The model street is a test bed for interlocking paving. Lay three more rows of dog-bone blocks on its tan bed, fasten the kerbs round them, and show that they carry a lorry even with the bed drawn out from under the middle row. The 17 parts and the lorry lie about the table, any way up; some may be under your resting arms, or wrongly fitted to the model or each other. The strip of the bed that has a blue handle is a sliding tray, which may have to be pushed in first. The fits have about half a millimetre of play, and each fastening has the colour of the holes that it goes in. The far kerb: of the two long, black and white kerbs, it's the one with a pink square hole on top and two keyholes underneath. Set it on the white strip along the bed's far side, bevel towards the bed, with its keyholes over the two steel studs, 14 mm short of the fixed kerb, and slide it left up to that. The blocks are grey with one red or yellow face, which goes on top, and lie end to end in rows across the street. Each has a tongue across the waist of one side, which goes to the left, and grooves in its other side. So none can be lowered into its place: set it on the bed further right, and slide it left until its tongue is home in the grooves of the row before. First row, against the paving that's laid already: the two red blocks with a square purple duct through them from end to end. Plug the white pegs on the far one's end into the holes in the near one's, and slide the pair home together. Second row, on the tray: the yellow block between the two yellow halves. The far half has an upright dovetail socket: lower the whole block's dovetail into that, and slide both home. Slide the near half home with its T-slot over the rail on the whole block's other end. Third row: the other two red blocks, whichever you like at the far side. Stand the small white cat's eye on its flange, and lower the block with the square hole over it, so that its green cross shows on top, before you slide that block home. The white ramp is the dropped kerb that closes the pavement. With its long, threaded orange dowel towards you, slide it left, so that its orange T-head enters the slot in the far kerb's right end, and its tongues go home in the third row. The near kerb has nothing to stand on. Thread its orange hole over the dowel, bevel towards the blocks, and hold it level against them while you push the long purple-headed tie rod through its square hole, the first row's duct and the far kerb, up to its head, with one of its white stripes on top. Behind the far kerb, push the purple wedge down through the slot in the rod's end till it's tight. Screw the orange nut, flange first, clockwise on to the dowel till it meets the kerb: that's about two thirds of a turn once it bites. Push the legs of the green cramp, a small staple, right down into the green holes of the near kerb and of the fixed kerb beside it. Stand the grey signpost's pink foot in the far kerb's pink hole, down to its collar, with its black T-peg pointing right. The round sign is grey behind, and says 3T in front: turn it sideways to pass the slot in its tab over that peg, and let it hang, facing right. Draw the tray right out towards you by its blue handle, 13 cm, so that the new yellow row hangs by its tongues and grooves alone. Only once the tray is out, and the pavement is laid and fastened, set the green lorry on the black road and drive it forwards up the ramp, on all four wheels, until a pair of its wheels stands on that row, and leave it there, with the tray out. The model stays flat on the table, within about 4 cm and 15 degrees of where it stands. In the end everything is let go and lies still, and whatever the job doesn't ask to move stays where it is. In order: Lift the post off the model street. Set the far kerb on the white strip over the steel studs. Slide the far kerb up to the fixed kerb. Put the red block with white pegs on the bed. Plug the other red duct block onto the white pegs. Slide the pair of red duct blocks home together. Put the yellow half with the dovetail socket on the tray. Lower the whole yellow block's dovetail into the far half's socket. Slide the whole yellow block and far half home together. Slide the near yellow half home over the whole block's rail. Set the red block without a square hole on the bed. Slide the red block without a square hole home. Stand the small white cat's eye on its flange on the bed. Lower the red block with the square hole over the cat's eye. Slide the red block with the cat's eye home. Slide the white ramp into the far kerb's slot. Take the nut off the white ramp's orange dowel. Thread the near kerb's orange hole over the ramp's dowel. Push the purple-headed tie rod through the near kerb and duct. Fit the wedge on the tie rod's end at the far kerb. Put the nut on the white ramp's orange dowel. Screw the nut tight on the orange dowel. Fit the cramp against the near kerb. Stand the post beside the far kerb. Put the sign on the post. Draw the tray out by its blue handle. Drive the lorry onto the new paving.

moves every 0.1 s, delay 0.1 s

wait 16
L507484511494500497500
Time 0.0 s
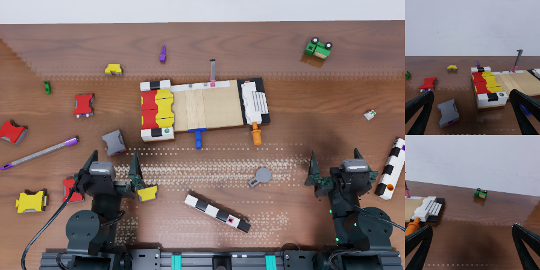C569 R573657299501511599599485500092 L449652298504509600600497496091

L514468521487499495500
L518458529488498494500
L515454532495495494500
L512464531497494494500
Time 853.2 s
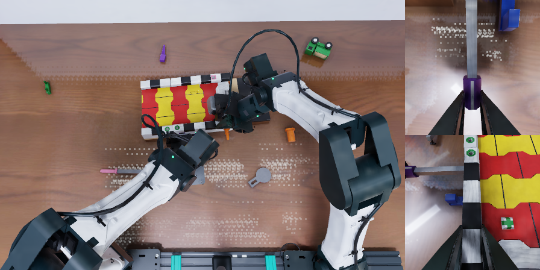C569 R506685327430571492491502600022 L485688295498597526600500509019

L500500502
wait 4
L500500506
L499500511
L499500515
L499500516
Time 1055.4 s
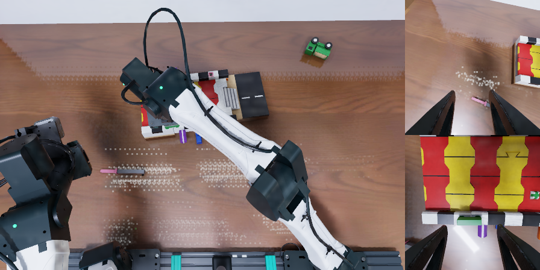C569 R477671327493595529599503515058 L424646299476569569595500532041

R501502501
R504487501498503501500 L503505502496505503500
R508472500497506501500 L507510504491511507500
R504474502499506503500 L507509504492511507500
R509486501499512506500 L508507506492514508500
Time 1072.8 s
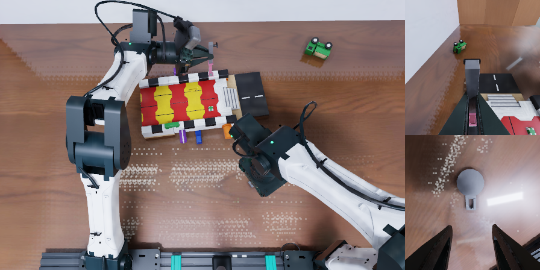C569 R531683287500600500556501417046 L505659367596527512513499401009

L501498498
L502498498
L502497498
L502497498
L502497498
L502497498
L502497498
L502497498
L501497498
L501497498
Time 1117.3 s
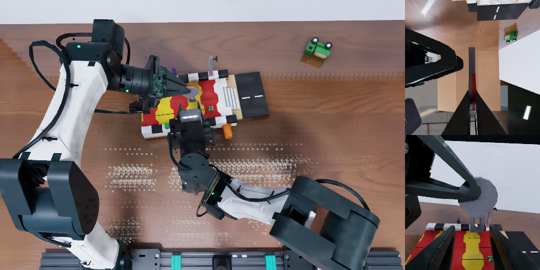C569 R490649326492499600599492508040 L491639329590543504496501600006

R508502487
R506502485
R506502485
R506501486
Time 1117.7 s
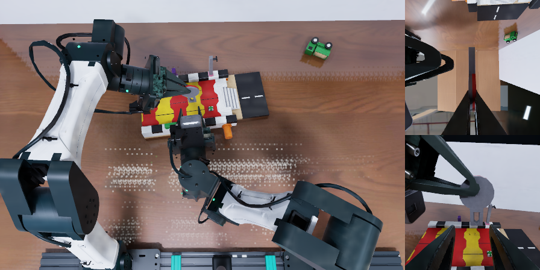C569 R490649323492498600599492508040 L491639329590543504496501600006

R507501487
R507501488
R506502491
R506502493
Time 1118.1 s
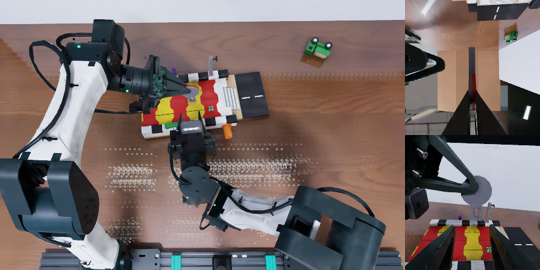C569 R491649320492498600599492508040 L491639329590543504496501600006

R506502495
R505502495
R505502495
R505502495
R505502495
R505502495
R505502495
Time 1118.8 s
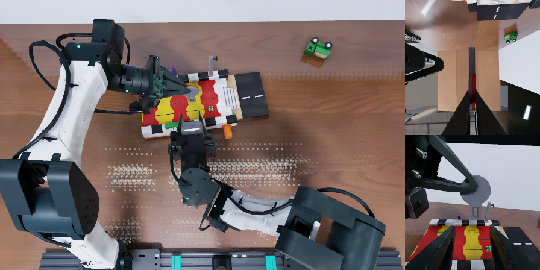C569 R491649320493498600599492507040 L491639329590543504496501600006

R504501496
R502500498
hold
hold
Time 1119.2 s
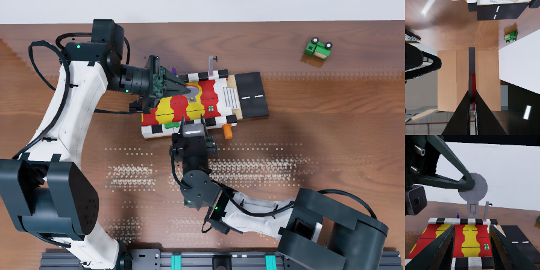C569 R492649319493499600599492507040 L491639328590543504496501600006

hold
R510500511500503500500
R520499522500506501500
R528498532500509501500
R532498536500510502500
R531497535500509503500
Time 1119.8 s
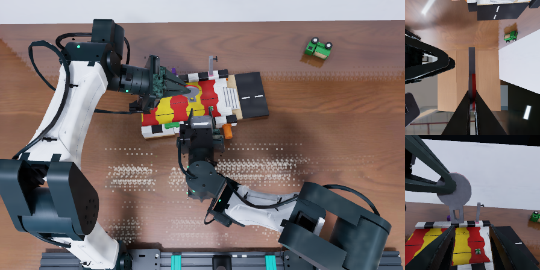C569 R499649324501499600600491499040 L491639328590543504496501600006

R527496533500507503500
R527494533500507504500
R527492533501506505500
R526489533502506506500
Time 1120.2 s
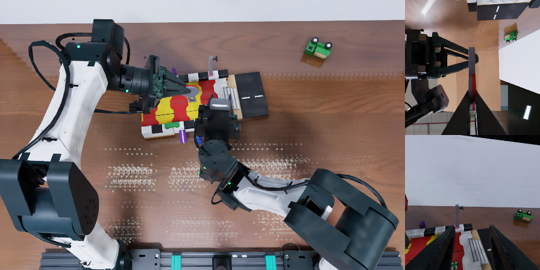C569 R511650334513500599599490487040 L491639328590543504496501600006

R527490532501506506500
R528490532501506506500
R528490531502505507500
R527492533501505507500
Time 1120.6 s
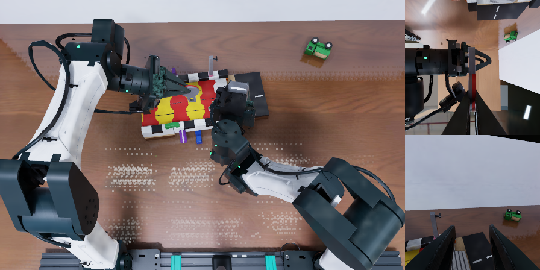C569 R522650342523502597597491477040 L491639328590543504496501600006

R525496536499504505500
R523497536499503505500
R520503539497501505540
R517512541494500504540
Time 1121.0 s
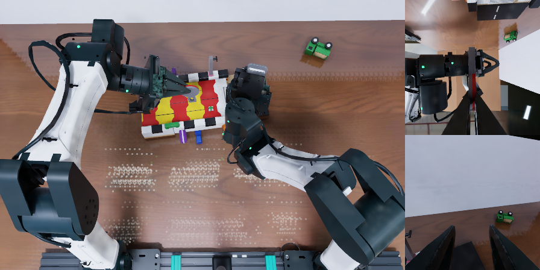C569 R533649351531504595595492469050 L491639328590543504496501600006

R515517542493499504530
R515524541492499504512
R517527540491499505506
R518527539491499506500
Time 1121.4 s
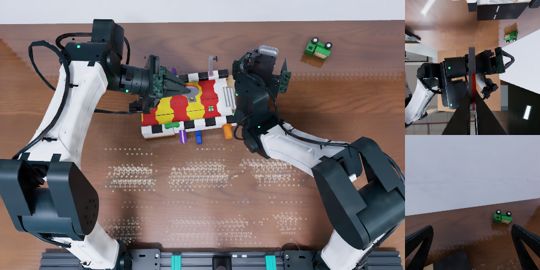C569 R540653361534513593594489467090 L491639328590543504496501600006

R521526537491500507500
R523527536491501508500
R523527534491501508500
R526529532490501509500
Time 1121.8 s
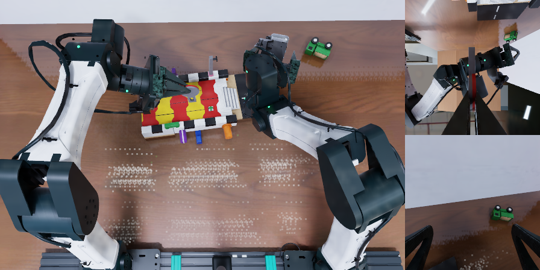C569 R549659370536525590593488466090 L491639328590543504496501600006

R528530529490501509500
R528529528491502510500
R530530525490503510500
R531531523490503511500
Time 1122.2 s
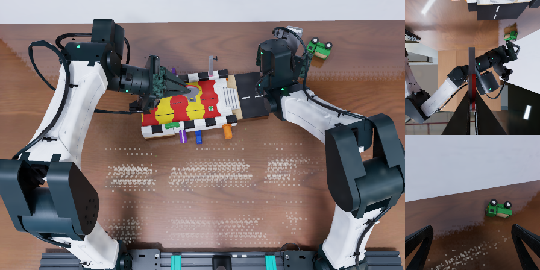C569 R559666377538538585593488464090 L491639328590543504496501600006

R532531522490504511500
R534531519490505512500
R535532516490505513500
R534531514491505514500
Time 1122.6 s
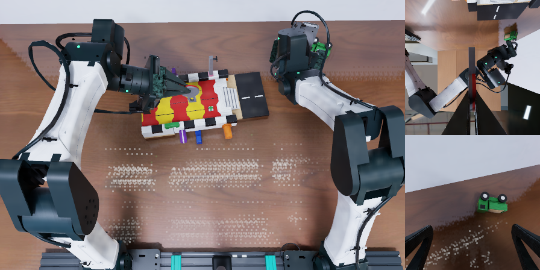C569 R570673381539551577591490460090 L491639328590543504496501600006

R536531512491506514500
R536532509491507515500
R534531507491507514500
R521524507495505511500
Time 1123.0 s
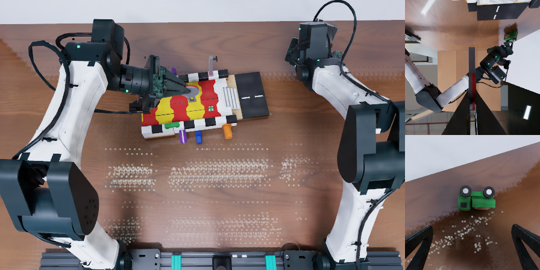C569 R583679381539564567589494454090 L491639328590543504496501600006

R509517508498503508500
R502514507499501506500 L505499505506503505495
R500513506499500505500 L510499510512506510495
R501515505499501504500 L512498516517508515495
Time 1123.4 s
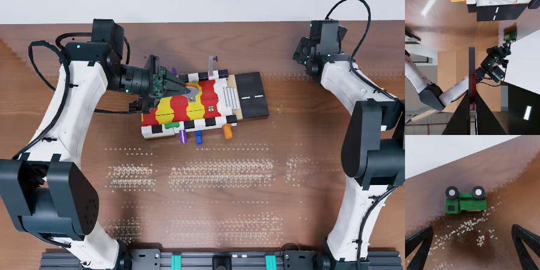C569 R587681382537567564588498452090 L491639329589545504496498600006

R501515505499501503500 L514501518518510517495
R502514505499501503500 L513508520517510518495
R502515505499501503500 L511512521517509519495
R502514505499501503500 L511510521517510519495
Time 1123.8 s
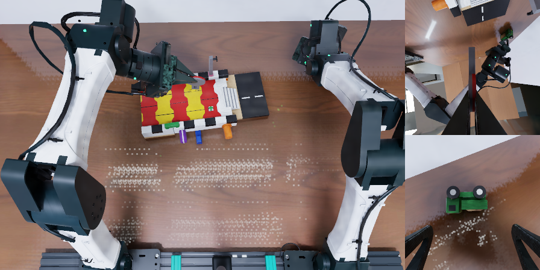C569 R587681382537567565588498452090 L495635333583556506507479598006

R502515505499501503500 L510508519517510520495
R502515505499501503500 L510508520518510520495
R502515505499501503500 L509509519518510519495
R502515505499501503500 L506510515513508515495
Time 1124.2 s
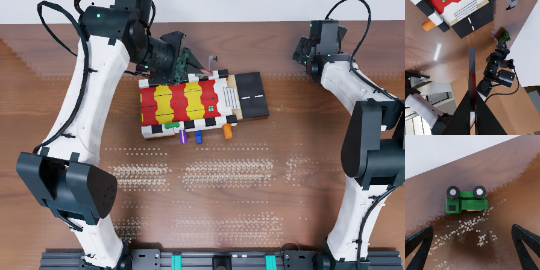C569 R587681382537567565588498452090 L499633338573568511521464591006

R502515505499501503500 L505511514511507514495
R502512504 L505511513510507514495
R501505503 L507511513510508514495
R501499503 L507512512510508514495
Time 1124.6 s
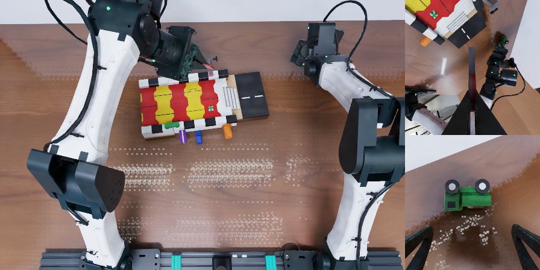C569 R586685382535569563588499452090 L500633340565575515532456584006

R502497503 L506513513510508514495
R502497503 L506513513510507514495
R502498502 L505513512508506512495
R502498502 L503513509505504509495
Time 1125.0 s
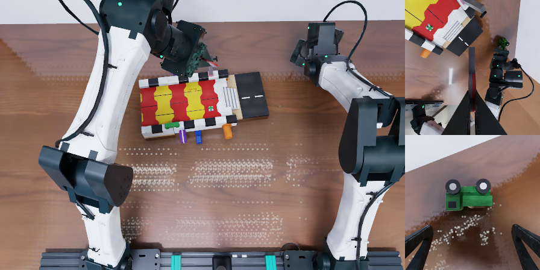C569 R586685382535569564588500452090 L502633343558579519542451576006

R502498502 L501512507502503507495
R502498502 L501512506501502505495
R502498502 L503511505501502504495
R502498502 L503511505500502503495
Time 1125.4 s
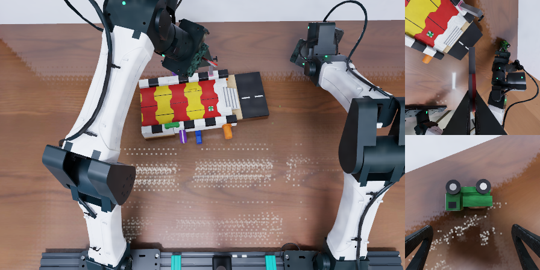C569 R586685383535569564588500452090 L502633343555581520546451574006

R502498502 L503511505500502503495
R502499501 L504511505500502503495
R502500500 L504511505500501503495
R502501500 L504511505500501503495
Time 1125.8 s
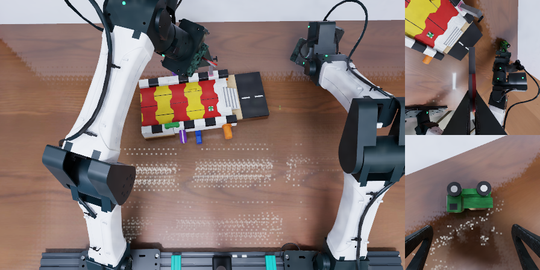C569 R586684383535568564588500452090 L502633343555581520546451574006

R502501500 L504511505500501503495
R502501500 L504511504499501503495
R502501500 L504511504
R502501500 L503509504
R502501500 L502507504
L502505504
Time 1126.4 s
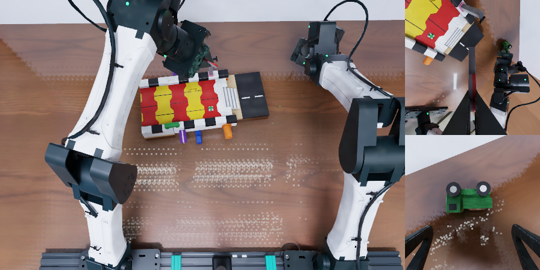C569 R586684383535568564588500452090 L502635344554582520547452574006

L502505504
L502505503
L502506503
L501507503
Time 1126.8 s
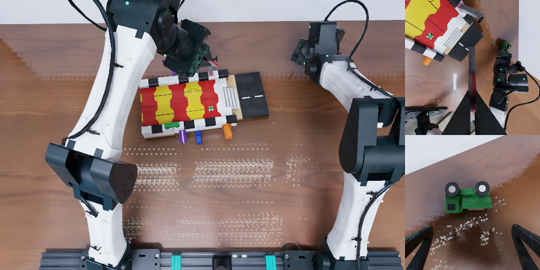C569 R586685383535568564587500452090 L502634344554582520547451574006

L501507503
L501507502
L502507502
L502507502
L505510506504504507495
L508512510509508513495
L511517514512511518495
L510520515513512521495
L508525516513512522495
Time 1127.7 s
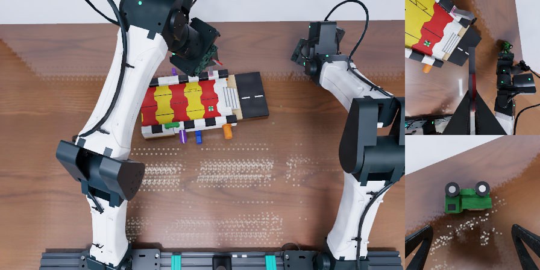C569 R586685383535568564587500452090 L506636346548585523557450565006

L506526517514512523495
L506528517514512524495
L506528519514512524495
L507529518513512525495
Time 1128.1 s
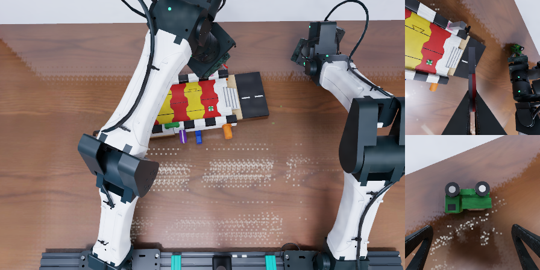C569 R586685383535568564587500452090 L510643349534590529574456551006

L507530518513513525495
L507528517513513525495
L506527515512513525495
L506528514511512526495
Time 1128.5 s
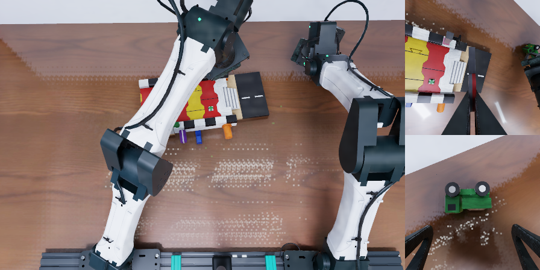C569 R586685383535568564587500452090 L514650352519591537588467535006

L507528514511512526495
L505526514512512526495
L501522513511512525495
L495518509508508521495
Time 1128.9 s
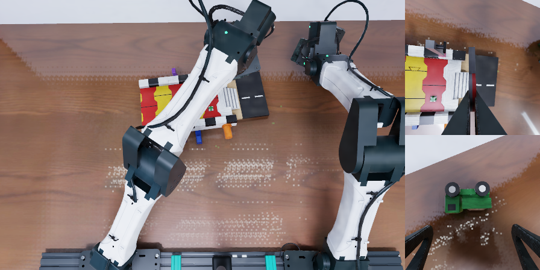C569 R586685383535568564587500452090 L519657355506589545597484519006

L488519507504504516495
L485519506501502512495
L484514504500501509495
L486507504501501506495
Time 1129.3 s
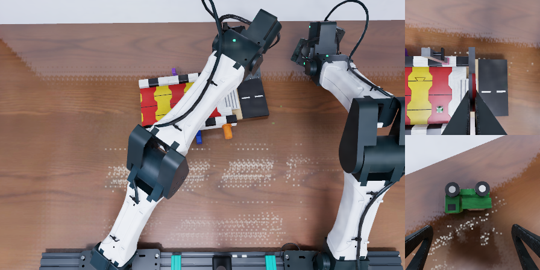C569 R586685383535568564587500452090 L518661356498587549599495513006

L485503504502500505495
L483497505503500504495
L482490506504499503495
L484484506504499502495
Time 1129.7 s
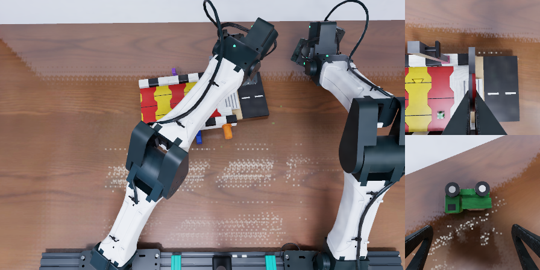C569 R586685383535568564587500452090 L517668356496588547599499511006

L487483506504499502495
L489485505504499502495
L490486504504499502495
L491486504504498502495
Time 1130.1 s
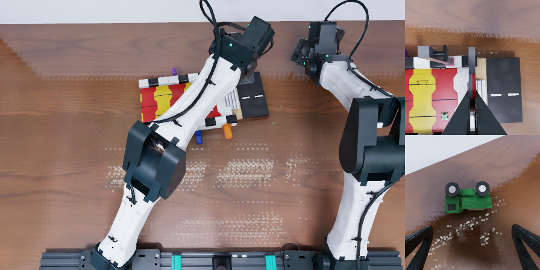C569 R586685383535568564587500452090 L515667357496588547599499511006

L491486504504498502495
L491485504504498501495
L491486504504498501495
L492486504504498501495
L491486504503498501495
L491486504503498501495
L492485504504498501495
L492485504504498501495
L491486504503498501495
L489479505505498502495
L487473506507498502495
L487473506507498502495
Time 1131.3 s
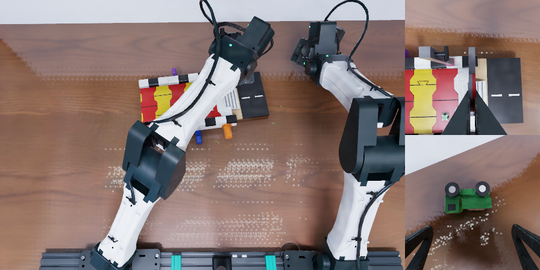C569 R586685383535568564587500452091 L515667357495588548599500511006

L487475505506498502495
L488481505505498502495
L489486504503498502495
L491490503503498502495
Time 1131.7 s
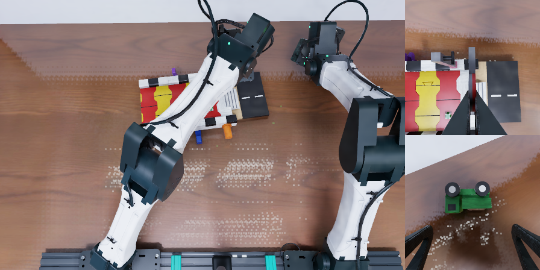C569 R586685383535568564587500452091 L514663357495586550599499511006

L493492503502499501495
L494494502
L496497501501499501495
L497499501
L497498501
L497498501
L497498501
L497498501
L497498501
L497498501
L497498501
L497498501
L497498501
L497498501
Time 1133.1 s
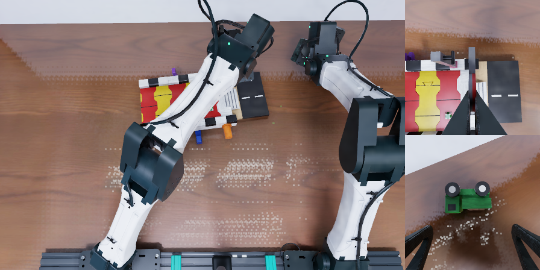C569 R586685383535568564587500452091 L514664357495586550599500511006

L498498501
L498497501
L498496501
L498496501
L496496501
L493496502
L491495502
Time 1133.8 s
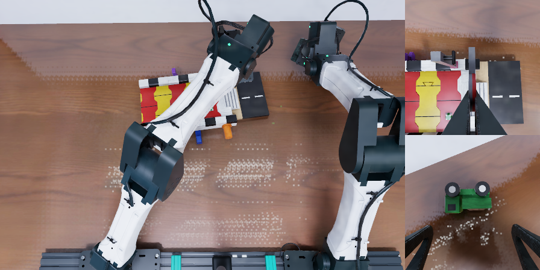C569 R586685383535568564587500452091 L514665357494586550599500512006

L489492502
L488490502501499499495
L490489502
L494491502
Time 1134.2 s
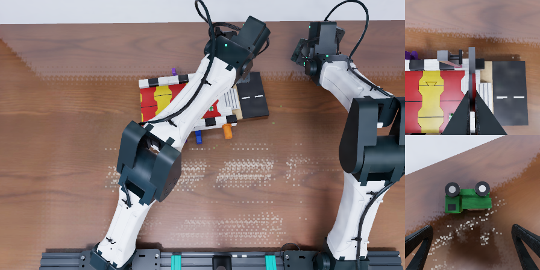C569 R586685383535568564587500452091 L511665357493587550599501513006

L496493501
L497494501
L498493501
L498492501
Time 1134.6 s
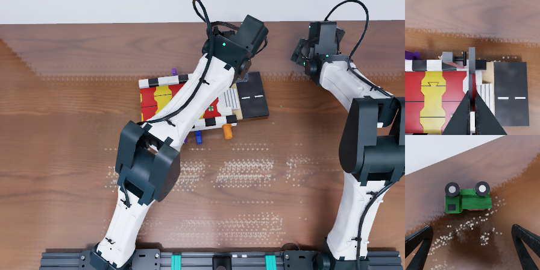C569 R586685383535568564587500452091 L511665358493587550599501513006

L498492501
L498492501
L498492501
L498492501
L498493501
L498495501
L500497500
L501500500
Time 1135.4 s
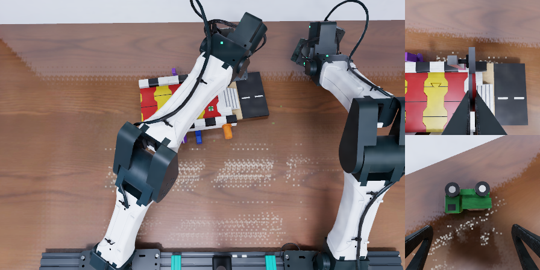C569 R586685383535568564587500452091 L510663358493586551599500513006

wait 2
L500500499
L500500498
L498500498
L496500498
L495500499
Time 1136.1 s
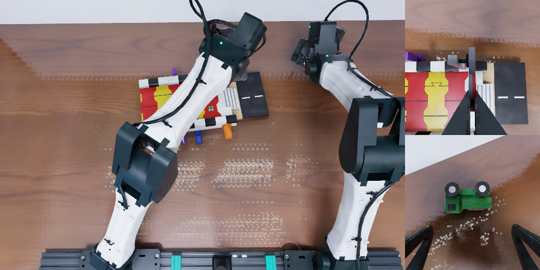C569 R586685383535568564587500452091 L510663358493586550599500513006

L494501499
L493501499
L492501499
L492501499
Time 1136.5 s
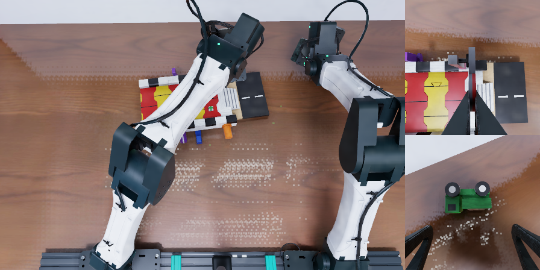C569 R586685383535568564587500452091 L510663357495586551599499511006

L492501499
L492500500
L492500500
L493500500
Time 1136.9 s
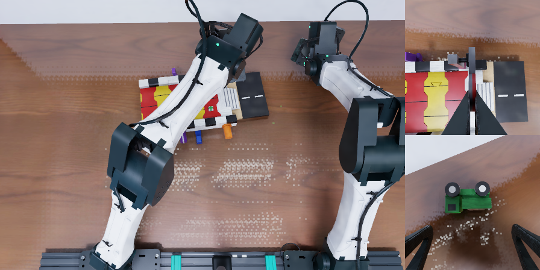C569 R586685383535568564587500452091 L510663357496586550599498511006

L493500500
L492500500
L492500500
L492500500
L492500500
L492500500
L493500500
L493500501
L493500501
L496500500
L499500500
L501500500
L504500501
L507500502
L507500502
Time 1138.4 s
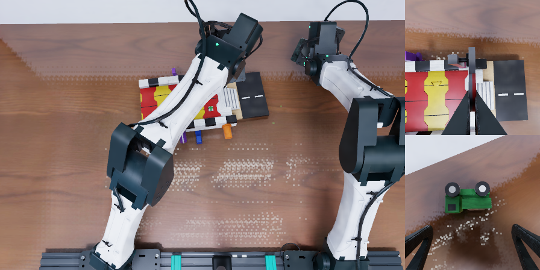C569 R586685383535568564587500452091 L510663356496587550599498510006

L505503504502498502495
L505507504
L505508503
L505508503
L505508503
L505508503
L505508503
L505508503
L505508503
